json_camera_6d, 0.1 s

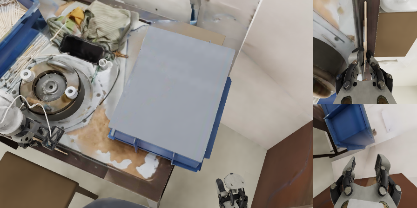R 199 217 885, -25 -89 38, 39 -45 -80, 60. L -385 122 1008, 16 43 89, -40 85 -34, 6. Camera 996, 0 -37 -93
{"right": {"position": [0.199, 0.217, 0.885], "rotation": [-0.886, 0.055, -0.460, 0.389, -0.450, -0.804], "gripper": 0.060}, "left": {"position": [-0.385, 0.122, 1.008], "rotation": [0.904, 0.300, -0.305, -0.398, 0.850, -0.344], "gripper": 0.006}}

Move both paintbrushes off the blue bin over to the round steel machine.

{"right": {"position": [0.189, 0.223, 0.913], "rotation": [-0.906, 0.183, -0.382, 0.271, -0.444, -0.854], "gripper": 0.053}, "left": {"position": [-0.386, 0.119, 1.011], "rotation": [0.904, 0.301, -0.302, -0.397, 0.852, -0.340], "gripper": 0.000}}
